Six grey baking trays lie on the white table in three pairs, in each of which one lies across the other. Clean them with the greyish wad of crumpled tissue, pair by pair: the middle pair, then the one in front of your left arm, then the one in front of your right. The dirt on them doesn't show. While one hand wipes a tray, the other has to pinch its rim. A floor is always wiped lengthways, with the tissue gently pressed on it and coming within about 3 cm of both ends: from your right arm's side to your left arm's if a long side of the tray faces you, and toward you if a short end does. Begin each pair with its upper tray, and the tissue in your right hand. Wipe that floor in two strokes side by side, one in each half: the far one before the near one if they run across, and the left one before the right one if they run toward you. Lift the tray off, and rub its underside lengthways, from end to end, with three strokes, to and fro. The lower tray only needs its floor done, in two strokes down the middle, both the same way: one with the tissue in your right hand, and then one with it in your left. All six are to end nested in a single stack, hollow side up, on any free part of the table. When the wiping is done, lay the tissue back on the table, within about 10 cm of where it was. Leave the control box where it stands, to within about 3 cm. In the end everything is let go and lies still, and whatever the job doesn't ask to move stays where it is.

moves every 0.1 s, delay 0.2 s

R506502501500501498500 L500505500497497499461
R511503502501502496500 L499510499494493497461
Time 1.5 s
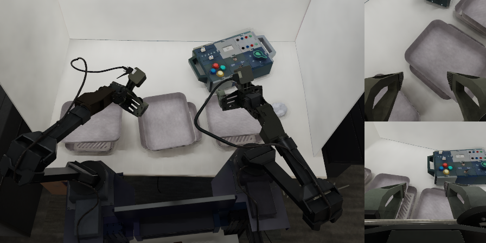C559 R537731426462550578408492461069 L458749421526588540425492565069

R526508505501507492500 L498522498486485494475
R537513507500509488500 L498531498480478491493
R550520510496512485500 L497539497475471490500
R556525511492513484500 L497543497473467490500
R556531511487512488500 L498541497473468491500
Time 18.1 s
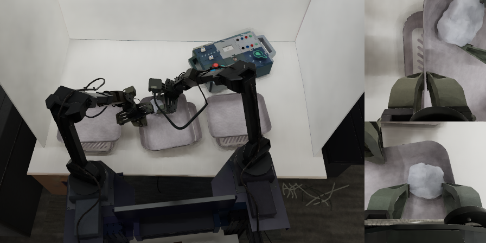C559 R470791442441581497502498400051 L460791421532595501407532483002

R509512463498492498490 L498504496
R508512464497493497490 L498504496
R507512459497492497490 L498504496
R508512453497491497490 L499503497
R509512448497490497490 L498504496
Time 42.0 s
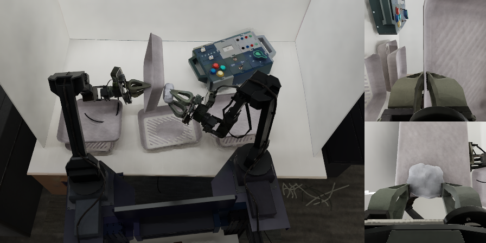C559 R486736421417476551529404501050 L465759447599494509506600503002

R508506499497500497490
R500511497496500497490
R498512497496500497490
R500500500500500500490
R500500500
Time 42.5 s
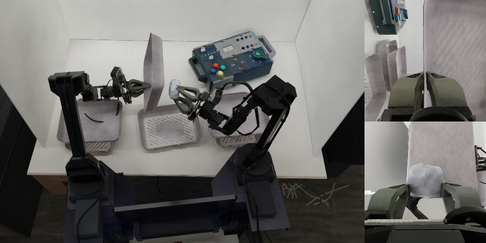C559 R490732422418475551529404500050 L465759447599494508506600503002

R500503501
R500507501
R499508500
R500508500498500498490
R499508501498500498490
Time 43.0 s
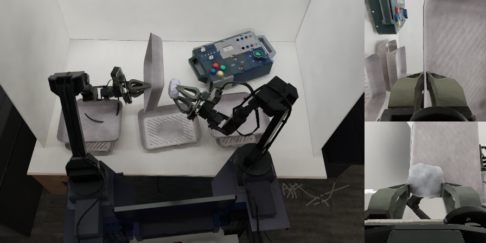C559 R490730422418473551531405499050 L465758447599493508506600503002

R499508500498499498490
R500508501498500498490
R501507501
R501504501
R501503501
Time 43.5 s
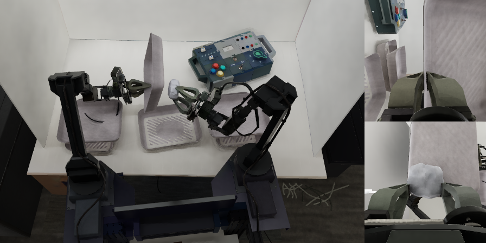C559 R490731421418474550530405499050 L465758447599493508506600503002

R501502500
R501502500
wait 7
R505501501 L497500501496501502499
R510503501501499499490 L495501501493503505499
R522506503 L489502505485505512499
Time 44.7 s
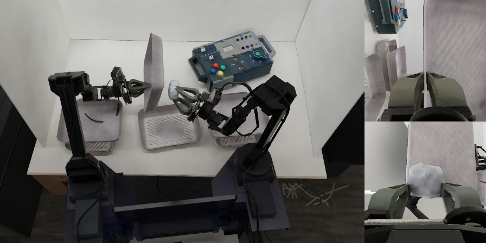C559 R490732421418475551529404500050 L465758446599493508506600503002

R530509504 L482502510479507519499
R528510503503497497490 L478502513475505527499
R521511499506493494490 L477505514473503533499
R505511495513488488490 L480506515474498537499
R492510492518485484490 L483507516476495539499
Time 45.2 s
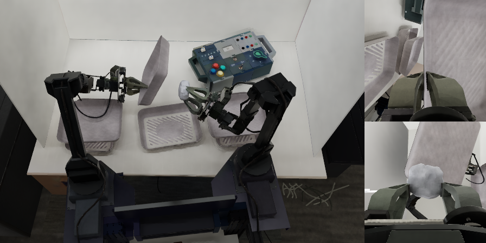C559 R500735423416476549527404498050 L461762447598519495481592467002

R485512492523482481490 L489508517479490539499
R487511493527482479490 L493508517482487539499
R492513496529483478490 L496509518486482538499
R495515496531483477490 L498509519490479538499
R500518498533483476490 L501509522495476535499
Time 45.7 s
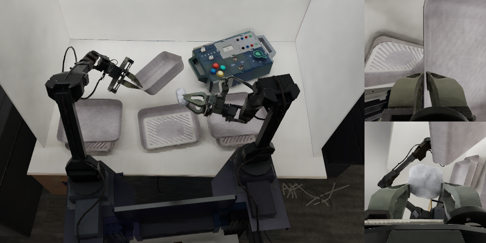C559 R497741419403490522504404474050 L455768452574566486447544428002

R503520499534482475490 L503509523499474533499
R507521501534482475490 L507509525504473530499
R510521502533482476490 L510510525508473528499
R513522503532482477490 L515513526512474524499
R515524505532482477490 L517517526514474520499
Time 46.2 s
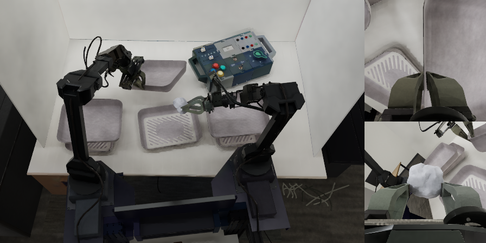C559 R498750416403522496487429431050 L457776457534594496468508406002

R519526505531480476490 L519518524516477515499
R521527505530479476490 L520518523517480511499
R523528505527478477490 L519513522516485507499
R523527506525479479490 L516511519514489504499
R521523507520482482490 L513505516511493502499
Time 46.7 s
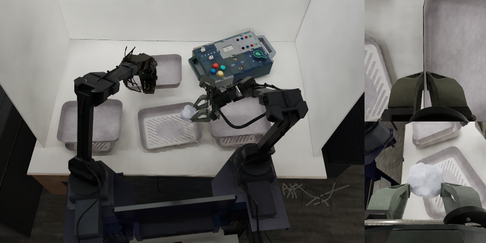C559 R506763416421559486495471405050 L464785464504598519504519402002

R519519507516484485490 L509502514508496501499
R513512507512489490490 L506499511506498500499
R508508508508493494490 L503496510504500500499
R502503506505496497490 L503496508503500500499
R500500505503498499490 L502496508503500500499
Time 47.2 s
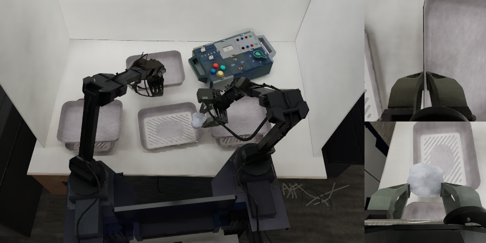C559 R515773415441579485515493401050 L468788467498596528513528405002

R498498505 L503497507503501499499
R497498504 L504496508503501499499
R497498504 L503496506
R497498505 L501498504
R498498504 L501499502
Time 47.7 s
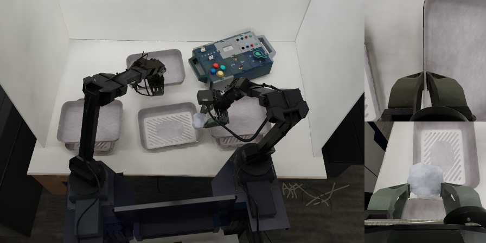C559 R516774416443581486518495402050 L468788468498595530513530405002

R498498503
R499499501
hold
hold
hold
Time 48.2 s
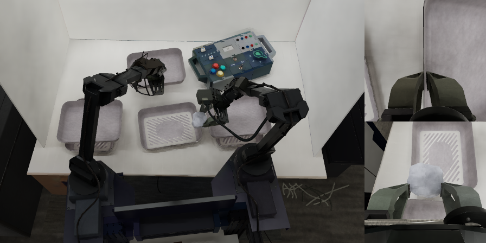C559 R515773416443581487518496402050 L469788469498595531513531406002

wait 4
R495504504 L499506500500499501499
R489509507498500500490 L499513499
R476517515 L498522498500500502499
R466524522 L497528498499500503499
R465525522 L496529497499500503499
R468522520501500500490 L498526497
R477515516 L498519498
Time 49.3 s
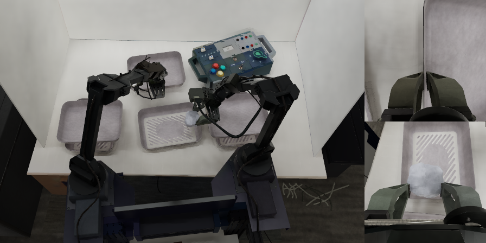C559 R507780422443581485518494402050 L468795469496595531514531406002

R485510510502500500490 L498517496
R492504505 L497510496
R497501502 L497507496
R498499501 L496505495498500501517
L497504495498500501517
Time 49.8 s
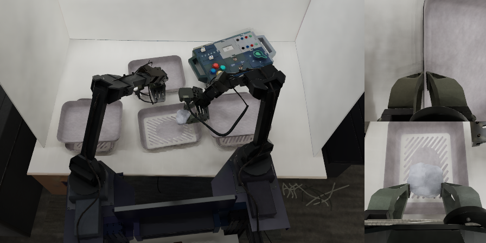C559 R499786427443581486517495402050 L468801469495595531513532406002

L497503496499500501512
R499498500 L498503496
L497503496
L498503496
L498501499
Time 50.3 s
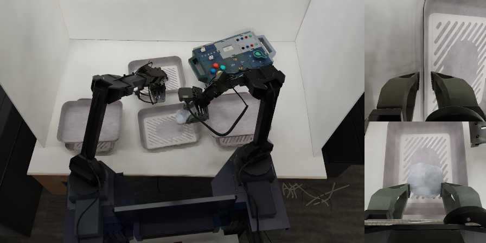C559 R499786427443581486517496402050 L468802469495595531513531406017

L500494497
L500487494
L503473491
L505459491
L504460488500505499512
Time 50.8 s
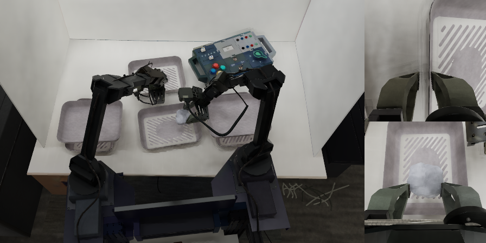C559 R499786427443581486517496402050 L467801466494595529513530405017

L501466485498510500512
L494478479495519501507
L490487474492526501500
L485492470491532500500
L481494468491535499500
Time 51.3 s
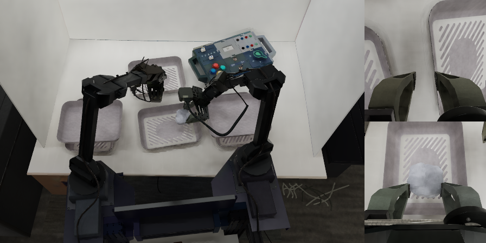C559 R499786428443581487517496402050 L468790458497597525495524403029

L480494467493535497500
L480495465494535496500
L481496465496534495500
L481496464497534494500
L481497464499533493500
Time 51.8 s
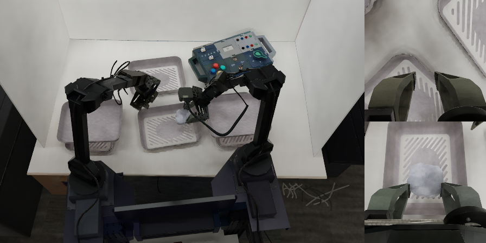C559 R499786428443581487517496402050 L461788442509599508440512421029

L481497465501532492500
L482498468503528493500
L484498471504524493500
L487499476504519494500
L489499482503514495500
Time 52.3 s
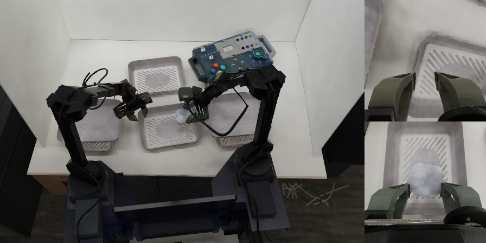C559 R499786428443581487517496402050 L454787426522598499409520464029

L492500488502509497500
L494500493502505498500
L496500497
L497500500
L498501501
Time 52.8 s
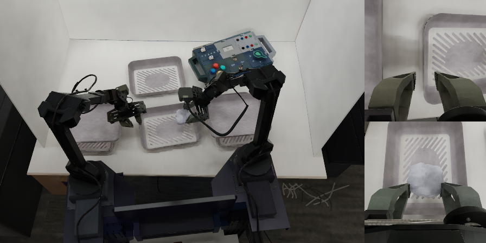C559 R499786428443581487517496402050 L451787418527596498405526484029

L498501502
L498501502
L498500502
L498501502
hold
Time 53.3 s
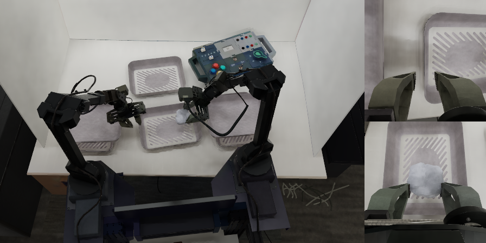C559 R499786428443581487517496402050 L451787418527596499405527485029

hold
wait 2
R501507500 L501507500
R503515499 L503512501
R505527499 L504519500
R508535498 L506524498
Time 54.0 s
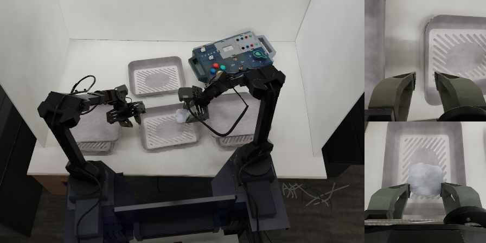C559 R499786428442581487518498402050 L450788419527596499405527484029

R509534498497503499490 L507525497
R509529498497503499490 L508525497
R507523497497502499490 L507520496
R506520496497502499490 L505515497
R505513495 L504509496
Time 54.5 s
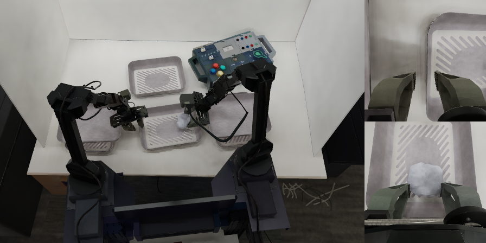C559 R500797429442581488518498402050 L452797420527596500405527483029

R504508496 L503504497
R505508495 L503502496499501500471
R506508495 L502502496499501500471
R505507495 L502501496499501500484
R505507495 L502501497
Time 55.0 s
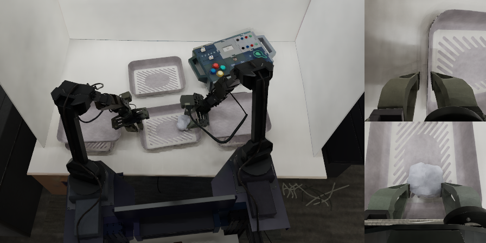C559 R500799429441580488517498401050 L453800420528596500405527483010

R506508494 L502501497
R506508494 L501501497
R506507495 L501501497
R506508494 L502501497
R506507495 L501501497
R506507495 L501501497
R506507495 L502501497
R506508495 L502502497
R506507496 L501501497
R506507495 L501501497
R506508494 L501501497
R506507495 L501502496
R506507495 L502501497
R506507495 L501501497
R505510495 L502501497
R503512495 L502501497
R504512495 L501501497
R505509495 L501501497
